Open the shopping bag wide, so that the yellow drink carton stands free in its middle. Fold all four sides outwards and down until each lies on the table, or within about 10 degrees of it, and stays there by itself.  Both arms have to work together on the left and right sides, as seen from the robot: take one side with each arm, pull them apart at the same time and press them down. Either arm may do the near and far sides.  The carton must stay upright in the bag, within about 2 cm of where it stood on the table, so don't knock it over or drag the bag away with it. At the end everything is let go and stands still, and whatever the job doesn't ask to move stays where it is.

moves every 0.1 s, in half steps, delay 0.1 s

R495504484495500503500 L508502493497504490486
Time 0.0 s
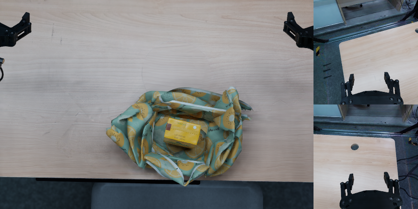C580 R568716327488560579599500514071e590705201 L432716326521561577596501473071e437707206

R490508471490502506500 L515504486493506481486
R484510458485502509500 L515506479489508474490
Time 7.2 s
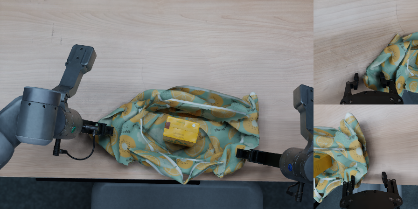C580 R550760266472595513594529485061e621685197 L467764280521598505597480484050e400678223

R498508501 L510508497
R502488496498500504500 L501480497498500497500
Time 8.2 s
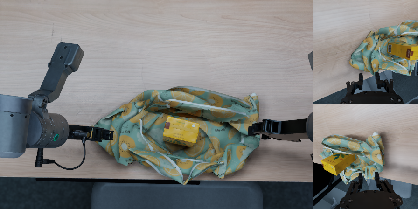C580 R549743277449586503585551487028e626680208 L471742275537593508592464485029e391662218

L505498497
L506498499
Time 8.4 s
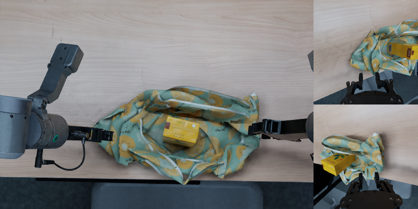C580 R549743277449586503585551487028e626680208 L470742275537593508592464485029e391661218

L506498499
L503498498
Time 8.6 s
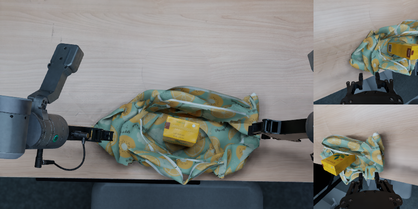C580 R548743277449586503585551487028e626680208 L471742275537592508592464485029e391661218

hold
hold
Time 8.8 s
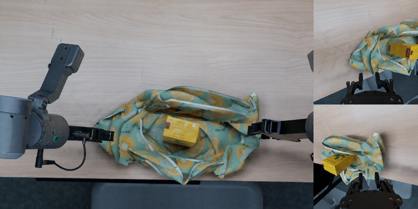C580 R548743277448586503585552487028e626680208 L471742275538592507592464485029e391661218

hold
hold
R477500512499498503472 L527500486499498498471
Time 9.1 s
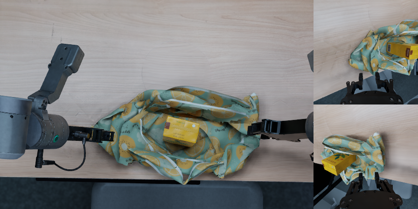C580 R548743277448585503585552487028e626680208 L471742275538592507592464485029e391662218

R452502522499496505472 L553500472498498497471
R455500522499498505483 L556500469500500496483
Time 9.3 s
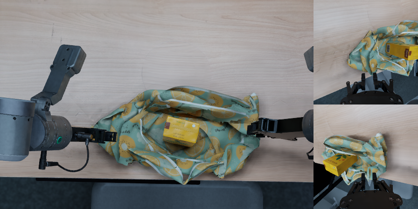C580 R545743278447585502584553487008e624682209 L474741273538592508592463486009e391663218

R458500519498498504500e487512541 L553502475500500496500
R455504518498498504500e486510543 L555506479
